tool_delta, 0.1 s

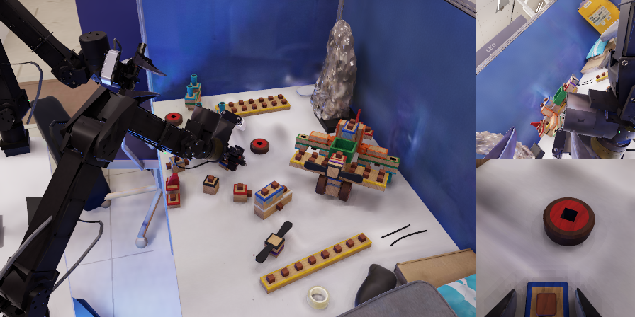R -7 721 914, 52 61 60, 76 0 -65, 47. L -177 498 889, 88 -9 -47, -27 73 -63, 45. Camera 740, 0 63 78, 100 0 0

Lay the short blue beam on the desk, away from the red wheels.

R497500502500499500455 L500500500500500500501
